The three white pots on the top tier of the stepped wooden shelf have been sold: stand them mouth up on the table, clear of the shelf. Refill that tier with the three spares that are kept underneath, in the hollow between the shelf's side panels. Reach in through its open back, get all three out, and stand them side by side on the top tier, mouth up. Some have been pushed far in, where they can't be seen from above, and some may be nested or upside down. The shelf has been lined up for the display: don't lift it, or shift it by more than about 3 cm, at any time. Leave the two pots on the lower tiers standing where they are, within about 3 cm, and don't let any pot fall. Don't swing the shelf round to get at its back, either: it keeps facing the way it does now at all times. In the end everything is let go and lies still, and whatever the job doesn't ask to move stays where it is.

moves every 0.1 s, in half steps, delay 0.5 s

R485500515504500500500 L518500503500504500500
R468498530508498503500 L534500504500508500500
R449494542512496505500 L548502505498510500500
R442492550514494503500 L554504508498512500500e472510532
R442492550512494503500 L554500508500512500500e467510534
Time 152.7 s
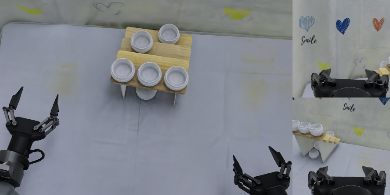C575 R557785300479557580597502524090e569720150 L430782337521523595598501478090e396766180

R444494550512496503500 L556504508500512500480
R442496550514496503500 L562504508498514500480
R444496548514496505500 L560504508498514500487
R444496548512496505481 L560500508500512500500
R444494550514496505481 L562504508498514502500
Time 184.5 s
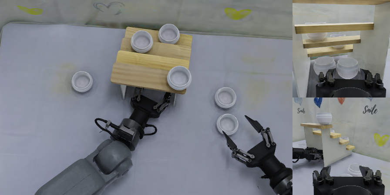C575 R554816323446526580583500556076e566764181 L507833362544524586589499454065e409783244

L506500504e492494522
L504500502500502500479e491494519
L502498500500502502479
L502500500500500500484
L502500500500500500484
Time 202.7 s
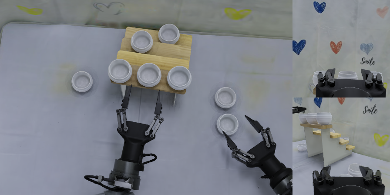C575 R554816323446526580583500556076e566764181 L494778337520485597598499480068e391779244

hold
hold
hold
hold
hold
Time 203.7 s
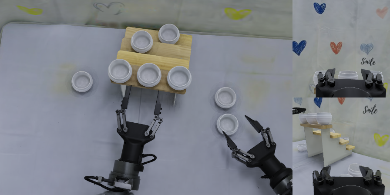C575 R554816323446526580583500556076e566764181 L494778337520484597598500480068e391779244

done
